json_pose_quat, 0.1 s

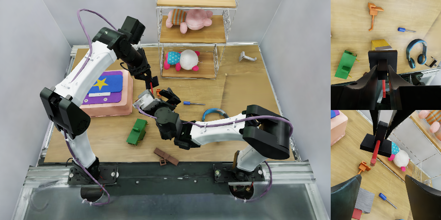R 268 8 204, 96 26 -7, 25 -75 61, 77. L 337 61 240, 33 -29 -90, 19 -91 36, 16. Camera -167 -19 861, 49 2 -87, -1 -100 -2
{"right": {"position": [0.268, 0.008, 0.204], "rotation": [0.131, 0.656, 0.326, 0.668], "gripper": 0.077}, "left": {"position": [0.337, 0.061, 0.240], "rotation": [0.168, 0.966, 0.122, 0.151], "gripper": 0.016}}

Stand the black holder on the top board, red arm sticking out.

{"right": {"position": [0.272, 0.007, 0.214], "rotation": [0.123, 0.658, 0.305, 0.677], "gripper": 0.076}, "left": {"position": [0.349, 0.037, 0.245], "rotation": [0.255, 0.940, 0.152, 0.171], "gripper": 0.000}}
